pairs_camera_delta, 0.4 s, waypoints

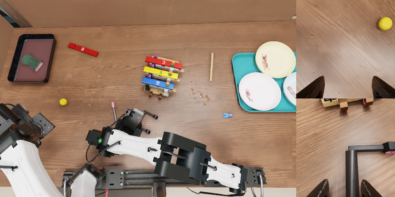R -51 92 765, 33 -36 87, 88 46 -14, 35. L -382 105 646, -28 2 96, 69 -69 22, 51. Camera 795, -3 -32 -95

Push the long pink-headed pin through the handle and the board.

R: position x=+14 y=-2 z=+23 rotation rx=-0.4 ry=+1.5 rz=-1.0 grip=-1 | L: position x=+0 y=-1 z=+0 rotation rx=+0.1 ry=+0.2 rz=+0.4 grip=+1
